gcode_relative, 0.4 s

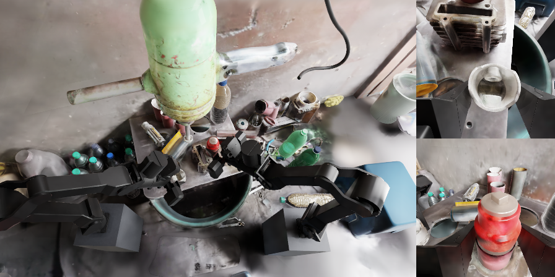R 255 -23 115, 57 75 -32, 79 -61 0, 41. L 158 93 53, 33 -59 -74, -86 -50 1, 43. Camera -126 1 835, 50 -1 -87, 2 -100 2

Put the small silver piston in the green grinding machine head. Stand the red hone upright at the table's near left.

T1 G91 G1 X0.2 Y-0.3 Z2.7 A0.0 B0.0 C0.0 S0.0
T2 G91 G1 X-2.0 Y14.1 Z19.0 A0.0 B0.0 C0.0 S0.0
